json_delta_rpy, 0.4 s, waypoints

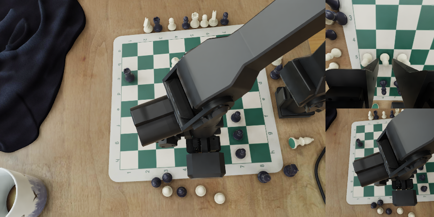R 196 65 33, 0 0 -100, 2 -100 0, 25. Camera 221 204 563, 9 -35 -93, -99 1 -10

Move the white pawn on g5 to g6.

{"arm": {"rotation": {"roll": -0.1, "pitch": 0.3, "yaw": 0.2}, "grip": 0.00}}
